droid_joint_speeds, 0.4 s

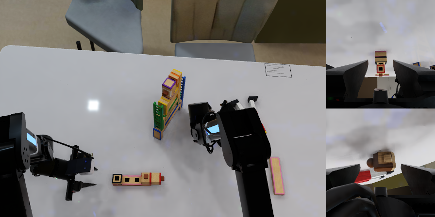R joints 12 151 86 12 39 58, 523 -241 29, 53 -51 -68, 81 55 22, 80. L joints 11 142 67 -26 47 110, 324 195 53, 0 -70 -71, 100 -3 3, 47. Camera 6 -11 1023, 50 -2 -86, -4 -100 1

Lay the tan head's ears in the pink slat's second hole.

[0.00, 0.02, 0.04, -0.04, 0.02, 0.01, 0.70, 0.00, 0.00, 0.00, 0.00, 0.00, 0.00, 0.42]
